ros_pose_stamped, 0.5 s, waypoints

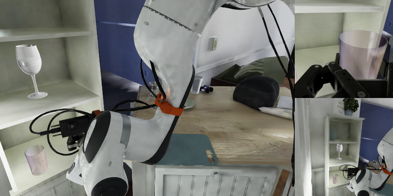R 625 185 121, 89 -41 -18, -41 -91 3, 62. Camera 87 479 496, 61 -68 -40, -74 -67 0
pose: {position: {x: 0.6249, y: 0.1850, z: 0.1215}, orientation: {x: 0.754, y: -0.151, z: 0.622, w: 0.147}}
gripper: {position: 0.0616}

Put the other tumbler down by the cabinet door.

pose: {position: {x: 0.6402, y: 0.1914, z: 0.0395}, orientation: {x: 0.741, y: -0.152, z: 0.639, w: 0.137}}
gripper: {position: 0.0213}
